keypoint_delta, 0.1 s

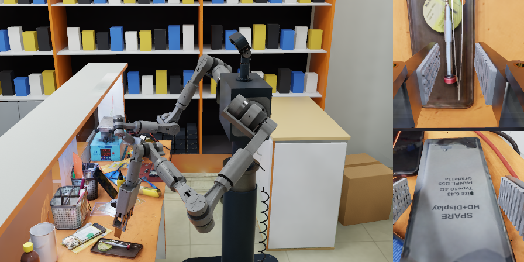R -250 900 2149, 34 59 73, 91 0 -42, 71. L -268 859 1334, -25 97 7, 26 -1 96, 32. Base. Camera 929, 0 34 94, 100 0 0

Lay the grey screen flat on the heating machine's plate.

R495498490506500498494501503 L500500500501500505499500496 B500500500
